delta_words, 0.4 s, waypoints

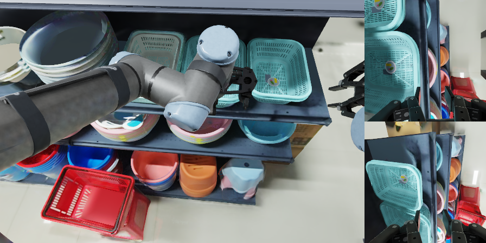R 374 494 368, -27 85 46, -15 43 -89, 42. L 67 582 430, 4 95 29, -13 30 -95, 45. Camera 744, -3 85 52, 100 4 0

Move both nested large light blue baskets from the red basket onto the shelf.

R right 0 tipaway 0 open 1 L left 2 up 5 near 13 tipaway 0 close 1
